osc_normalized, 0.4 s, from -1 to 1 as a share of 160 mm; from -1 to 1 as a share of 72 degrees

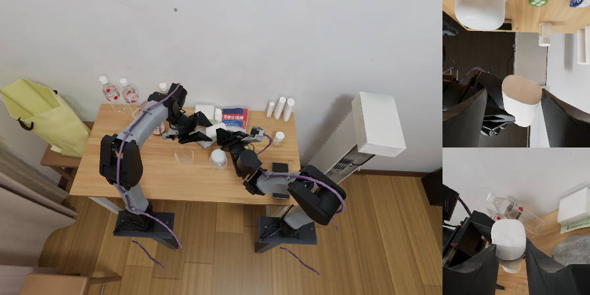R 316 -3 210, 94 32 12, 28 -53 -80, 26. L 310 43 189, -6 -65 -76, 100 -5 -3, 60. Camera -171 -13 977, 47 1 -88, 4 -100 1

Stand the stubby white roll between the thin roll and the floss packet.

[0.183, -0.306, 0.015, -0.112, 0.003, -0.046, 1.00, -0.096, 0.543, 0.009, 0.246, -0.141, -0.092, -0.38]
